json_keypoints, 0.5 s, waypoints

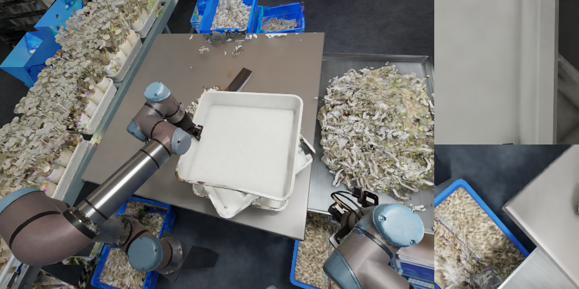R 373 -267 252, 8 12 -99, 53 84 14, 55. L 492 343 239, 3 -13 -99, -21 97 -14, 11. Camera 196 -136 1058, 31 40 -86, 44 -86 -24
{"right": {"points": [363.2, -280.8, 370.7, 353.0, -298.1, 246.6, 392.3, -235.3, 257.2]}, "left": {"points": [487.8, 359.6, 357.6, 488.3, 358.3, 236.7, 494.9, 328.5, 240.9]}}

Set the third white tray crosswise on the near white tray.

{"right": {"points": [363.3, -280.6, 370.7, 353.0, -298.1, 246.6, 392.5, -235.2, 257.1]}, "left": {"points": [487.7, 360.8, 341.4, 489.3, 354.4, 221.2, 493.6, 335.0, 223.9]}}
